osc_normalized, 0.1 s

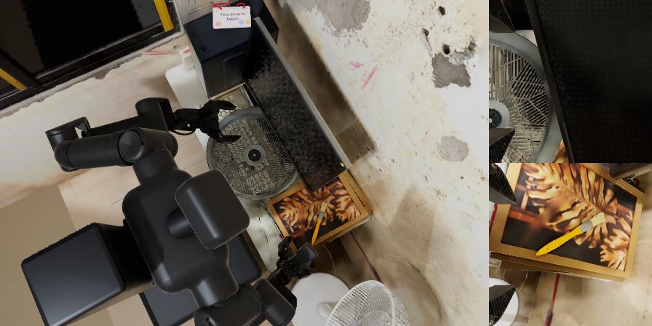R 285 -216 140, 55 14 -83, 25 -97 1, 96. L 295 289 198, 80 -27 -54, -31 -95 1, 108. Camera 107 -108 1475, 10 20 -98, 89 -46 0

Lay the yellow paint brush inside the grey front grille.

[0.031, 0.010, 0.005, -0.002, -0.004, 0.035, -0.68, 0.022, 0.066, 0.076, -0.004, -0.014, -0.041, -1.00]
